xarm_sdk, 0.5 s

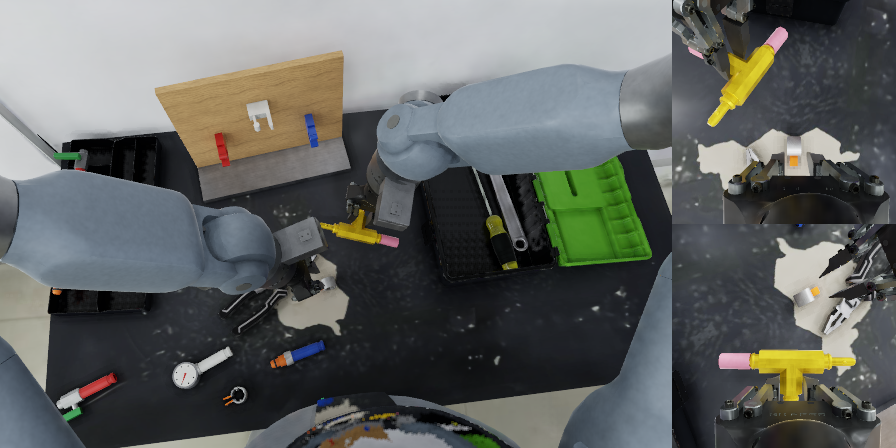R 414 -63 93, 2 20 -98, 28 94 20, 24. L 324 19 74, 7 -32 -95, -98 -21 0, 25. Camera 111 15 940, 34 -4 -94, -12 -99 0
right.set_servo_cartesian([414.3, -63.4, 92.6, 168.4, -2.1, 163.6])
right.set_gripper_position(197)
left.set_servo_cartesian([324.1, 18.8, 73.9, -179.8, -18.9, -77.8])
left.set_gripper_position(204)

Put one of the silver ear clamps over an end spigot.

right.set_servo_cartesian([414.4, -63.6, 92.6, 168.5, -2.1, 163.6])
right.set_gripper_position(0)
left.set_servo_cartesian([326.1, 8.0, 44.7, -179.5, -18.1, -78.4])
left.set_gripper_position(293)
